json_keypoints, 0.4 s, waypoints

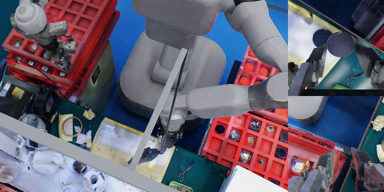R 301 -324 154, 0 25 -97, 86 49 13, 31. L 400 154 52, 11 6 -99, -52 86 0, 44. Camera 736 191 1313, -35 -15 -92, -40 92 0
{"right": {"points": [300.3, -354.1, 270.6, 278.7, -336.5, 151.1, 323.0, -311.5, 157.8]}, "left": {"points": [386.5, 146.4, 171.4, 383.4, 181.0, 52.2, 416.2, 126.6, 52.5]}}

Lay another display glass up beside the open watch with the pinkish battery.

{"right": {"points": [300.2, -353.9, 270.5, 278.5, -336.4, 151.0, 323.0, -311.3, 157.7]}, "left": {"points": [314.5, 280.9, 120.6, 304.8, 312.0, 1.6, 344.9, 271.0, 1.4]}}
